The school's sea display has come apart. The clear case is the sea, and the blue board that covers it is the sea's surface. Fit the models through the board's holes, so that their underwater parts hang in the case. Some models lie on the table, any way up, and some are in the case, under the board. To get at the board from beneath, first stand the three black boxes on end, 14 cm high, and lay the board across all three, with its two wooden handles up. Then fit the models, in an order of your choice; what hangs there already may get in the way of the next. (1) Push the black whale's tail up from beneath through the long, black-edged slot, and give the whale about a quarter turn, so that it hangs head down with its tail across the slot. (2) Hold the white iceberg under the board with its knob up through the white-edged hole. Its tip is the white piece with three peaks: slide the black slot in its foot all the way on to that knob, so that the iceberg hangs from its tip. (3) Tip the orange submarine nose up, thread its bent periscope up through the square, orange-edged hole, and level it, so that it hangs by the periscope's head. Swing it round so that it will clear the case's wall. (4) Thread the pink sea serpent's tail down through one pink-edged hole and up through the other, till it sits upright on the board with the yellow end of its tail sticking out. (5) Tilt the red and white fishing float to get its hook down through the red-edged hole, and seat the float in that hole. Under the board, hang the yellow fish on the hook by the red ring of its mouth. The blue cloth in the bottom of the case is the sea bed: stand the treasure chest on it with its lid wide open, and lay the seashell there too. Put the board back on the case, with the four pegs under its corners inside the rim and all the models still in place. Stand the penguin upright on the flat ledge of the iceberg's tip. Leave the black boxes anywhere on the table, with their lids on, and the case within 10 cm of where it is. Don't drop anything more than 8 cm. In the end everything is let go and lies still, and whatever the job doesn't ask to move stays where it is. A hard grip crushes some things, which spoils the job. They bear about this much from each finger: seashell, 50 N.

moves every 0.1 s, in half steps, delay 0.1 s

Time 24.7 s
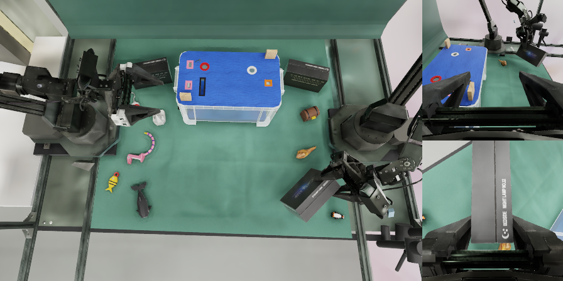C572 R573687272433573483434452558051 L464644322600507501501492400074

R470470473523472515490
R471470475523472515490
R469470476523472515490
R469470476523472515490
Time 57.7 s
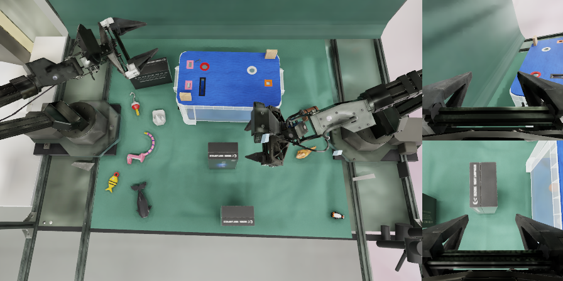C572 R523673301439579503502497600074 L453646369588498548545537419069

R533454519501506497500 L465532542502488512500
R533452519501504497500 L464538533497490514500
R541446523500504496500 L456548530493492516500
R551436527498506494500 L441558542490488519500
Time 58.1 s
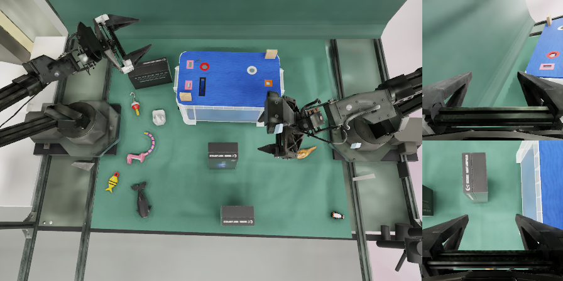C572 R530666305442582506504496600074 L446652376585506552545543422069

R536452520 L455542533492490514500
R538454515499502496500 L457546521487492511500
R550452517500500494500 L454554514482494514500
R561446519500500494500 L439564519479490517500
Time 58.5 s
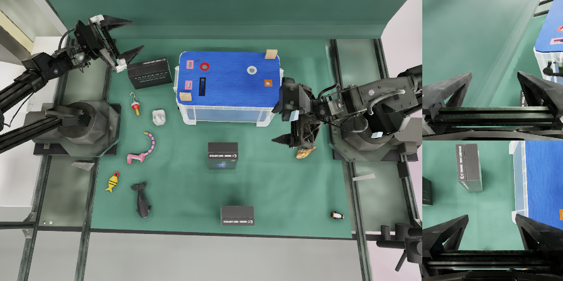C572 R541658309447584507505496600074 L437661381581519555543543421069

R540458515 L455546515485492510500
R543464511497500497500 L458548508482494509500
R554462511498500494500 L455556500478496509500
R568454515497500493500 L442566501472492511500
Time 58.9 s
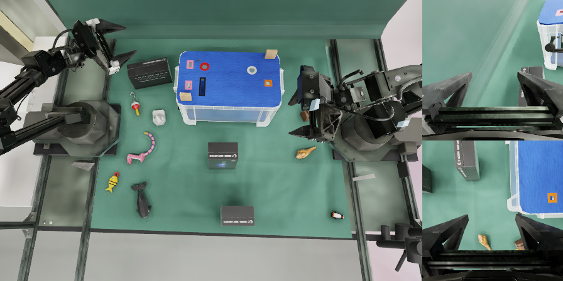C572 R550652312450586506505496600074 L430670382579531553541538417069

R546466508498498494500 L458546501479492506500
R548470507498496494500 L463544493477496502500
R557470508497496493500 L464550484475498501500
R570464509496496491500 L453558484471496503500
